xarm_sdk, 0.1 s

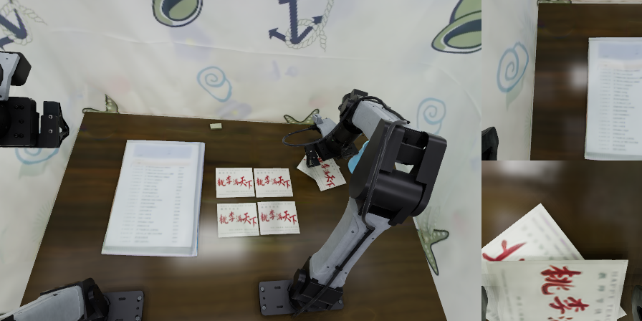R 362 -365 23, 3 0 -100, 26 -97 1, 98. L 269 276 309, 46 1 -89, 0 -100 -2, 98. Camera -3 -5 706, 47 -14 -87, -7 -99 12
right.set_servo_cartesian([361.7, -364.8, 22.9, 179.4, -1.6, 15.0])
right.set_gripper_position(844)
left.set_servo_cartesian([268.6, 276.4, 309.1, -178.9, -27.5, -0.6])
left.set_gripper_position(850)

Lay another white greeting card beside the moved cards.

right.set_servo_cartesian([357.3, -362.7, 12.1, 180.6, 0.1, 15.5])
right.set_gripper_position(850)
left.set_servo_cartesian([268.6, 276.4, 309.2, -179.0, -27.6, -0.6])
